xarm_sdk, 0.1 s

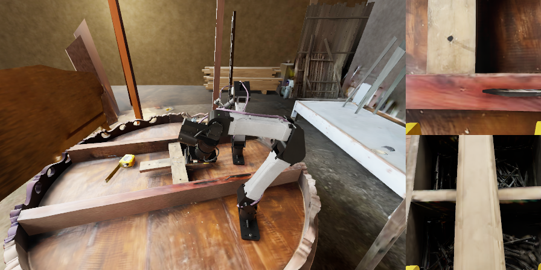R 144 -542 155, 76 4 -65, 3 -100 -2, 57. L 217 157 236, 29 -46 -84, -93 -32 -15, 58. Camera 149 713 663, 7 -87 -48, -100 -8 0
right.set_servo_cartesian([144.4, -542.4, 154.9, -178.0, -49.5, 0.3])
right.set_gripper_position(516)
left.set_servo_cartesian([217.5, 157.2, 236.0, -170.1, -31.8, -76.1])
left.set_gripper_position(519)

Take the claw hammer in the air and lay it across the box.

right.set_servo_cartesian([144.6, -541.8, 156.5, -178.4, -49.4, 0.7])
right.set_gripper_position(525)
left.set_servo_cartesian([217.4, 157.2, 236.0, -170.1, -31.8, -76.1])
left.set_gripper_position(526)
